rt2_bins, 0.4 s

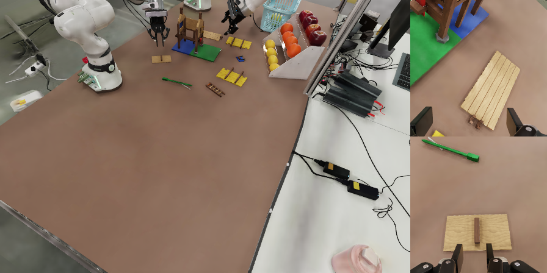R 80 -161 70, 37 -46 -81, -79 -62 0, 30. L 341 182 97, -61 -9 -78, -61 69 40, 89. Camera 861 -1141 862, -23 53 -82, 88 47 6

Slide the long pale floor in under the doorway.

0 127 128 128 128 130 128 168 129 142 122 95 116 82 0
